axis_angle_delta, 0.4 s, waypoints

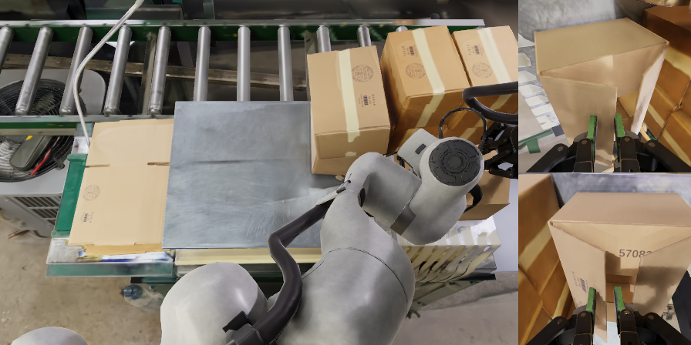R 498 -493 154, 14 34 -93, -99 -3 -16, 25. L 453 -396 160, 34 -36 -87, 93 4 36, 23. Camera 70 10 958, 45 0 -89, -1 -100 0

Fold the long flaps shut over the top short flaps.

right position: 0.1 -0.2 -2.2; rotation: 0.04 1.00 0.00 8.7; gripper: 2.4
left position: 1.2 -1.2 -2.4; rotation: -0.24 -0.67 -0.70 1.5; gripper: 2.4
